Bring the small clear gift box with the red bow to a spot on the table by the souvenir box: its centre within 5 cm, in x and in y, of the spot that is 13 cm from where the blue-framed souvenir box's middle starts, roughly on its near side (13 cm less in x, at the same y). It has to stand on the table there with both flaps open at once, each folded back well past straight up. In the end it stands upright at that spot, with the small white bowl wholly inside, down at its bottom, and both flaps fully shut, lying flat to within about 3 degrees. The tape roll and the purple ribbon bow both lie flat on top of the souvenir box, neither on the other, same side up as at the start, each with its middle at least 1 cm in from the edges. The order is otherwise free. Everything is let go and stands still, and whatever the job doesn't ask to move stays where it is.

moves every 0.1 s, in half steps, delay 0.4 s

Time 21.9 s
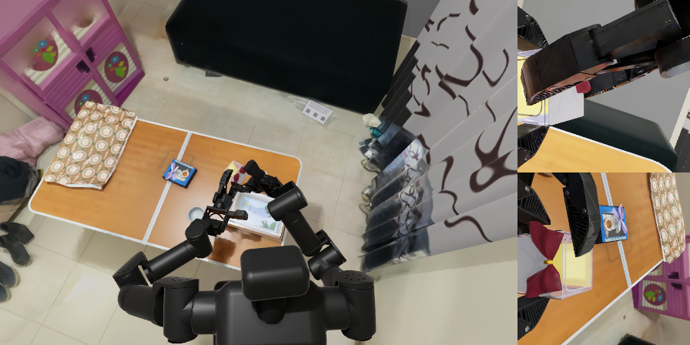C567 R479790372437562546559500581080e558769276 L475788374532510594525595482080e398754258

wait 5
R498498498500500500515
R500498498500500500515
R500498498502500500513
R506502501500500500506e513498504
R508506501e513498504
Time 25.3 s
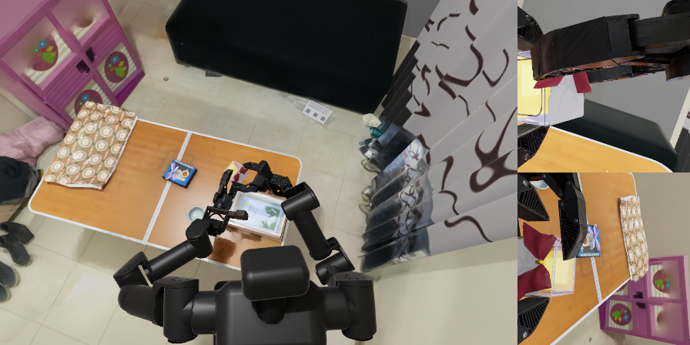C567 R477784373417542537544508589086e566770272 L476789374532510594525595482080e398754258

R506496513e527484521 L502498498
R506494513e533482520 L504498499
R515492505 L504498499
R522492500
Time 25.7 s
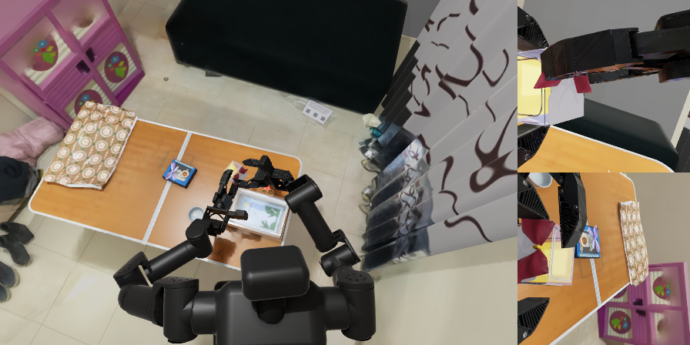C567 R479785376417543536543507590087e571767278 L475789375532510594525595482080e398754258

R530492491502506498500
R535494486502508498500 L496504499
R525494476507518497486e525514460 L496504499
R512492468509530494486e512524445 L496502499
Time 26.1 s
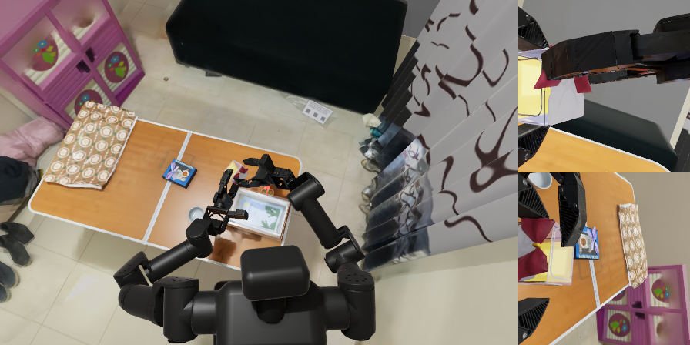C567 R480784376417542535542507590087e575766279 L476788374533509594525595482080e398755258

R497496473507522495484 L496502499
R484500485502512498490 L496502501
R487498492502506500477
R492492490502500500480
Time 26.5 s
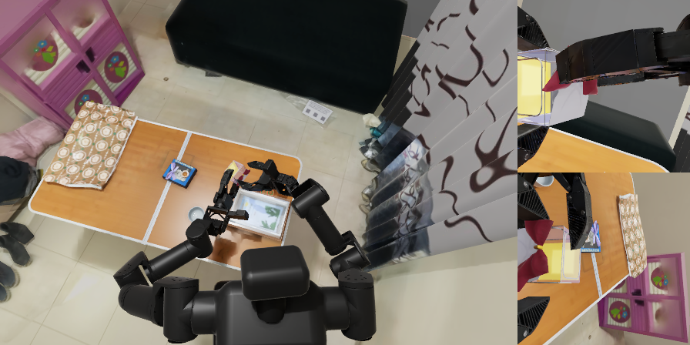C567 R485783372424543548555502584079e578768273 L476788374533509594525595482080e398755258

R511498484502498502486e532496490
R526502478505498505495e547498474
R538516470507500507495 L496502501
R542530467506500509495 L496502501
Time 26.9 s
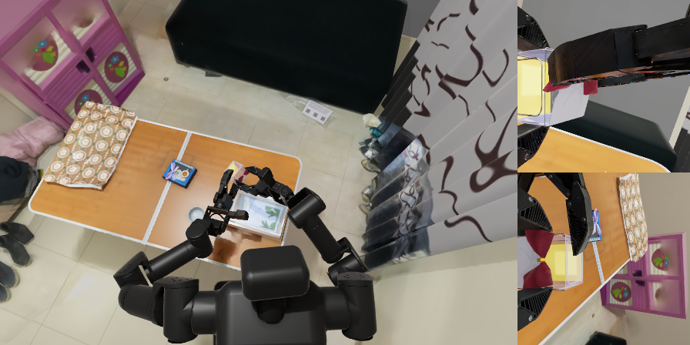C567 R483783370427543553559501580056e578770267 L476788374533510594525595482080e398755258

R538550470506500511505 L496502501
R533566473504500511500 L493500503
R524582482503502509500 L493498503
R516588491503502507500 L497492504
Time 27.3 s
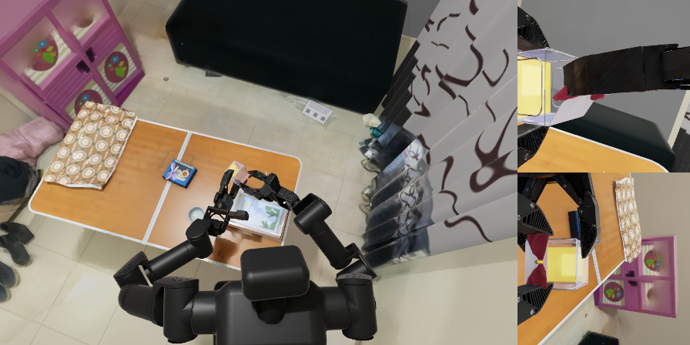C567 R489784365425536555559500581056e585771261 L477789374533510594525595481080e398755258

R502582500503502507500 L502490502
R491574506503502507500 L506490501
R486552510501500504500 L506490501
R488538512502500502500 L508490499
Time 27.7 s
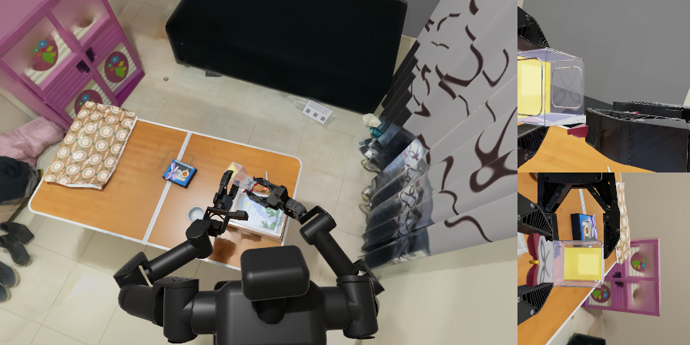C567 R493795362422525557559500581056e587772251 L475790374532511594524595480080e398755258

R492520509502500502514 L506490501
R495512505498500500514 L506490499
R497500504500500500512e508496510 L506492501
R496492501502500500505e508496510 L504492501
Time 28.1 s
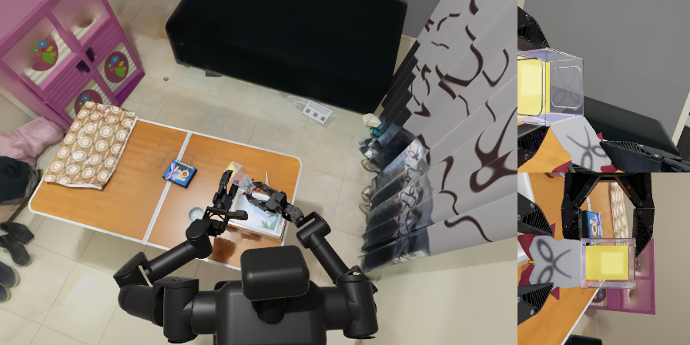C567 R491805363421521558559500581056e583774251 L475790374532511594524595481080e398754258

R496496499 L504492501
R496496499 L504494501
R496494499 L504494501
R496496499 L504494501
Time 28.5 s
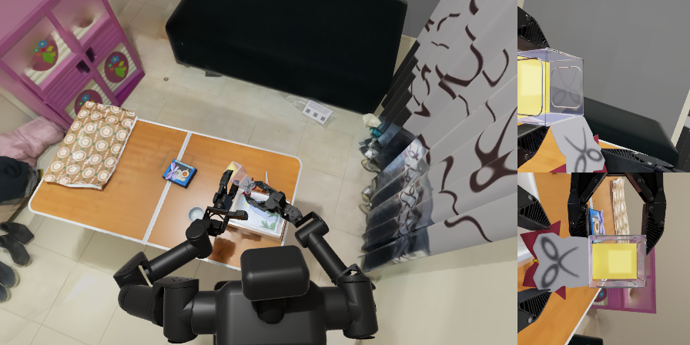C567 R491808364421521558560500580069e582774252 L475790374532511594524595481080e398754258

R498496500 L504494501
R498496500 L504494501
R496496499 L504494501
R496496499 L502496500
R498496500
R498496500
R496496499
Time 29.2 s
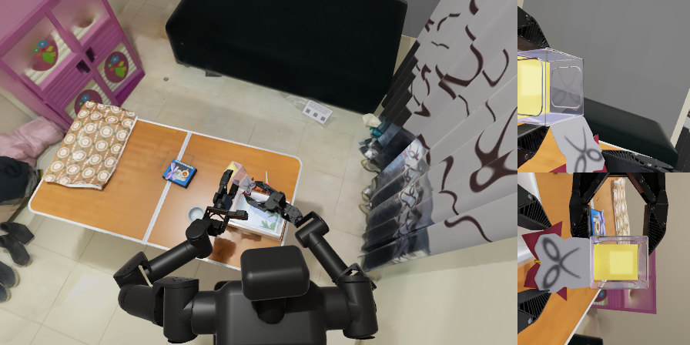C567 R491808364421521558559500580069e583773253 L476789374532510594525595481080e398754258

R496496499
R496496499
R496496499
R496496499
R498496502
R500496502
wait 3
R483468513497494504512
R467440527497490504512
R463420536501488504510
R463424534501488504500
R472454530499488506500
R480476523499484506500
